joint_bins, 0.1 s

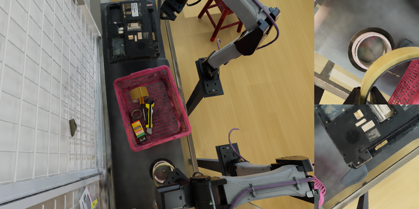R joints -50 73 89 -78 -7 -12, 193 -426 310, 39 -28 -88, -59 -81 -1, 89. L joints 0 81 79 -74 0 -37, 284 230 221, 24 0 -97, 58 -80 15, 8. Camera 324 130 928, -4 -27 -96, -99 16 0

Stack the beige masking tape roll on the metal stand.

128 128 128 128 128 128 255 127 126 120 134 128 125 0
